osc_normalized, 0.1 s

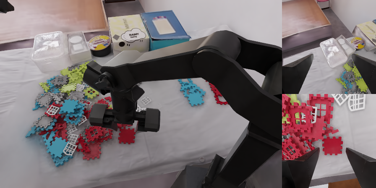R 134 -80 38, 0 2 -100, 5 -100 -2, 57. L 353 345 278, 76 2 -65, 1 -100 -1, 86. Camera -97 -156 501, 63 9 -77, 15 -99 1

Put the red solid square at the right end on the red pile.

[-0.003, -0.001, -0.055, 0.000, 0.000, 0.000, -0.37, 0.000, 0.000, 0.000, 0.000, 0.000, 0.000, -1.00]
